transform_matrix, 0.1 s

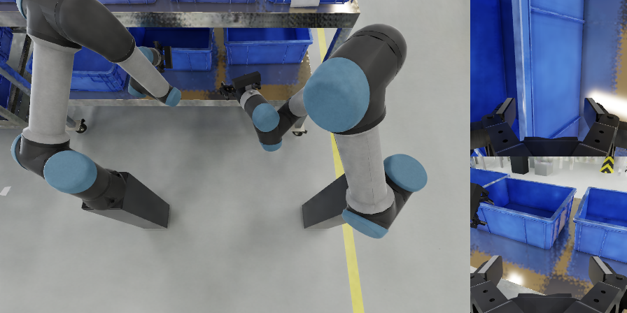R 398 10 -54, 85 34 -40, 38 -93 0, 85. L 677 361 -219, 71 -1 -71, -71 1 -71, 68. Camera -225 9 685, 38 0 -92, 0 -100 0
right matrix: 0.372 0.377 0.848 0.398 0.156 -0.926 0.343 0.010 0.915 0.004 -0.403 -0.054; gripper: 0.085
left matrix: -0.018 -0.708 0.706 0.677 -1.000 0.014 -0.012 0.361 -0.002 -0.706 -0.708 -0.219; gripper: 0.068

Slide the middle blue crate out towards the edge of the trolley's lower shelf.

right matrix: 0.373 0.377 0.848 0.398 0.158 -0.926 0.343 0.010 0.914 0.006 -0.405 -0.054
left matrix: -0.017 -0.709 0.705 0.687 -1.000 0.013 -0.011 0.361 -0.001 -0.705 -0.709 -0.222
